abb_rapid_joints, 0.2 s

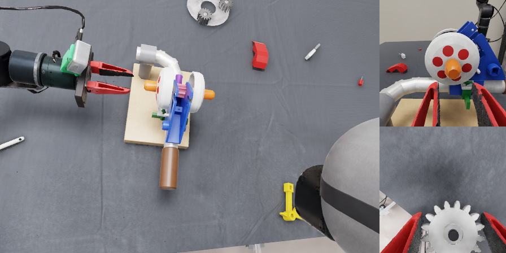R joints -13 92 -26 -59 -75 28, 121 -396 46, 6 -9 -99, 77 -63 10, 52. L joints -14 134 -102 -86 65 118, 421 178 182, -14 -99 0, -99 14 -1, 30. Camera 153 198 700, 31 -25 -92, -10 -97 24
T_ROB_R: MoveAbsJ [-13.4,92.0,-25.8,-58.7,-75.1,28.3], vmax, fine, tool0;
T_ROB_R: g_MoveTo 52.1;
T_ROB_L: MoveAbsJ [-13.6,134.4,-101.8,-85.5,65.4,117.8], vmax, fine, tool0;
T_ROB_L: g_MoveTo 29.7;

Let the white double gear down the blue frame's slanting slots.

T_ROB_R: MoveAbsJ [-11.8,90.6,-24.3,-57.5,-75.6,27.9], vmax, fine, tool0;
T_ROB_R: g_MoveTo 11.6;
T_ROB_L: g_MoveTo 30.2;
